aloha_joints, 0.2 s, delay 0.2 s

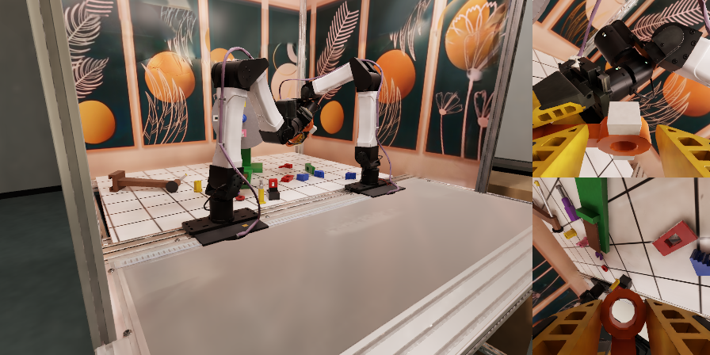R joints 13 94 73 -66 -44 32, 269 -133 159, -10 68 -73, -36 -70 -61, 34. L joints -71 98 43 62 -18 -47, 207 -128 242, 61 -79 10, -58 -34 74, 57. Camera -667 608 328, 80 -54 -26, -55 -83 0
[-1.232, 1.709, 0.742, 1.074, -0.311, -0.815, 0.61, 0.226, 1.635, 1.277, -1.157, -0.765, 0.555, 0.36]

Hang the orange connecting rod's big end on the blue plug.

[-1.212, 1.711, 0.763, 1.072, -0.292, -0.819, 0.62, 0.226, 1.635, 1.277, -1.157, -0.765, 0.555, 0.25]
